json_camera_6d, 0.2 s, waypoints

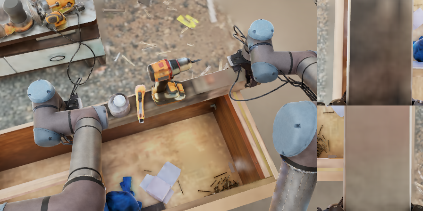R 339 -114 1372, 4 41 91, -29 -87 41, 78. L -339 84 1310, 4 42 91, 30 86 -41, 78. Camera 1641, 0 -42 -91
{"right": {"position": [0.339, -0.114, 1.372], "rotation": [-0.957, 0.277, -0.083, -0.286, -0.868, 0.407], "gripper": 0.078}, "left": {"position": [-0.339, 0.084, 1.310], "rotation": [0.954, -0.287, 0.086, 0.297, 0.863, -0.409], "gripper": 0.078}}

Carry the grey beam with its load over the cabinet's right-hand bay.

{"right": {"position": [0.339, -0.114, 1.374], "rotation": [-0.956, 0.280, -0.085, -0.290, -0.865, 0.409], "gripper": 0.068}, "left": {"position": [-0.338, 0.086, 1.312], "rotation": [0.955, -0.284, 0.086, 0.293, 0.862, -0.413], "gripper": 0.067}}
